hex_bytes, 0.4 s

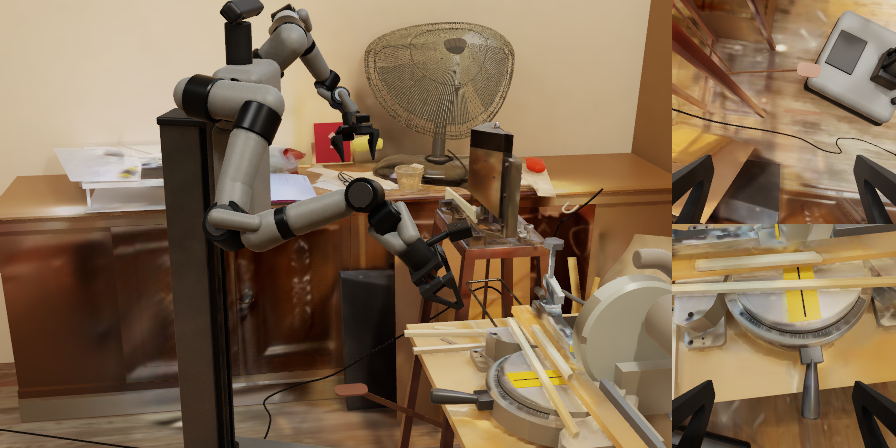R 221 638 1368, 67 74 1, 2 0 -100, 89. L 65 626 2290, 15 85 -51, -96 0 -27, 89. Base. Camera 879, 0 34 94, 100 0 0

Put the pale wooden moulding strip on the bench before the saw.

80080080080080080003880080080080080080002A8ED8657DA
